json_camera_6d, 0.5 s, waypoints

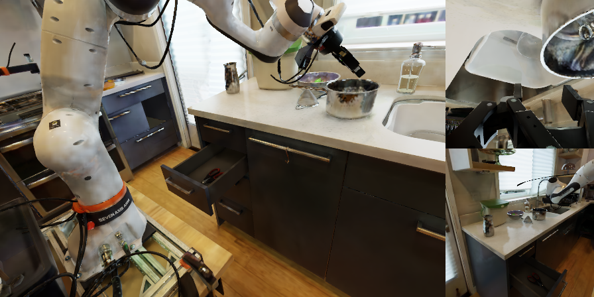R 424 -244 690, 77 60 21, 17 -52 83, 46. Camera 377, -14 -85 -51
{"arm": {"position": [0.424, -0.244, 0.690], "rotation": [-0.609, 0.607, 0.510, 0.174, -0.525, 0.833], "gripper": 0.046}}

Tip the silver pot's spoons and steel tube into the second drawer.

{"arm": {"position": [0.434, -0.244, 0.697], "rotation": [-0.609, 0.613, 0.502, 0.160, -0.526, 0.835], "gripper": 0.046}}
